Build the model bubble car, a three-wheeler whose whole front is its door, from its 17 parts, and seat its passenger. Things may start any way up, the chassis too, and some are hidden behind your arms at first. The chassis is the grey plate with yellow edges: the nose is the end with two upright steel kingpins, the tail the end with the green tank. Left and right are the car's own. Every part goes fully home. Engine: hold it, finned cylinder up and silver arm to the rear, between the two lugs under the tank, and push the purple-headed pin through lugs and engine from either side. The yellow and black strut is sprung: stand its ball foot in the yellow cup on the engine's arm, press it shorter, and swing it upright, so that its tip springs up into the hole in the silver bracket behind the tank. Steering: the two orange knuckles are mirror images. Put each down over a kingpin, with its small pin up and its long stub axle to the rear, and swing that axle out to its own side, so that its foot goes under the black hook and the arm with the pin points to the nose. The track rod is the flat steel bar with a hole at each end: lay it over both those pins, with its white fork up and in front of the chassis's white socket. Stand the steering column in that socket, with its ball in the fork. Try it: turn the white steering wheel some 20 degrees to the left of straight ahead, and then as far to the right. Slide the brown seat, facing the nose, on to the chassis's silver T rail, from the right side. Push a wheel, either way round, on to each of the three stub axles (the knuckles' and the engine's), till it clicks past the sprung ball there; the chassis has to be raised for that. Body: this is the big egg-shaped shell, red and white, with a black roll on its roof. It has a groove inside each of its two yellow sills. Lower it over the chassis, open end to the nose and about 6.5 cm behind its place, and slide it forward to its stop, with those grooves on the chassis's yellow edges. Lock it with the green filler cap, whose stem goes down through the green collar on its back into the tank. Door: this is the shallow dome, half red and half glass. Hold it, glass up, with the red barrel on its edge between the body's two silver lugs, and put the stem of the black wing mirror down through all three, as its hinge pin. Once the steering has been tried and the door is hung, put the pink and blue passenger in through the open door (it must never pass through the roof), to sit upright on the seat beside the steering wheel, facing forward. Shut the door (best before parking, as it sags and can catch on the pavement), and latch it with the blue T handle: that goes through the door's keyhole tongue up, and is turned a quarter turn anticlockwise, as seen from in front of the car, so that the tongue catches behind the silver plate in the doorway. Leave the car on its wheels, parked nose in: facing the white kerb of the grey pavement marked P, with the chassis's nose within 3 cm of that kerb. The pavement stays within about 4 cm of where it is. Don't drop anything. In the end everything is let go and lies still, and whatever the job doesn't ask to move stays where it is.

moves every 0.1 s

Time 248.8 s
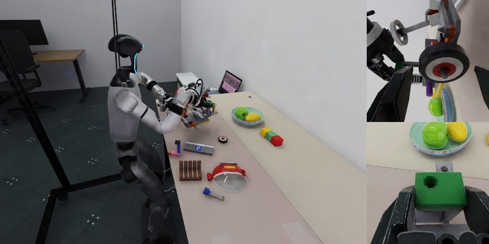C532 R539610465577545545545512411040e484613420 L502625472567514428489599510060e440596527

L493498504
L495498503
L495499504
L494499507
L494499506
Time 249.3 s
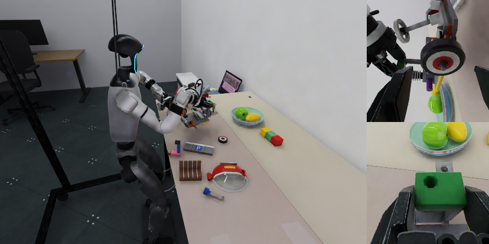C532 R539610465577545545545512411040e484613420 L500624475567514427489599509060e438593528

L493498506
L495499504
L497499502
hold
hold
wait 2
